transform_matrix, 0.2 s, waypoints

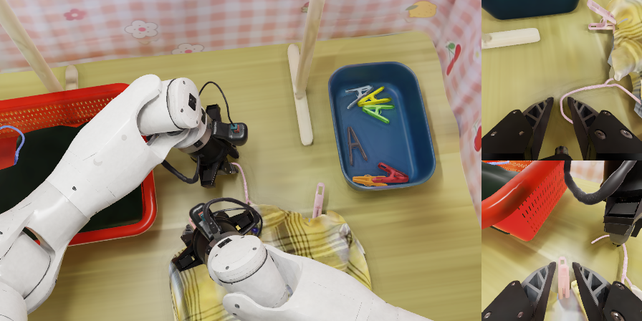R 353 91 32, 44 47 -77, 73 -69 0, 30. L 487 60 16, 6 -41 -91, -99 -15 0, 25. Camera 103 -35 1057, 35 7 -93, 20 -98 0
right matrix: 0.529 0.727 0.438 0.353 0.558 -0.687 0.466 0.091 0.640 -0.002 -0.769 0.032; gripper: 0.030
left matrix: 0.136 -0.989 0.060 0.487 -0.899 -0.149 -0.412 0.060 0.416 0.002 -0.909 0.016; gripper: 0.025

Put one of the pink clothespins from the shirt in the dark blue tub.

right matrix: 0.527 0.729 0.436 0.353 0.560 -0.684 0.467 0.093 0.639 -0.002 -0.769 0.029
left matrix: 0.133 -0.989 0.059 0.487 -0.899 -0.145 -0.413 0.057 0.417 0.002 -0.909 0.014; gripper: 0.024
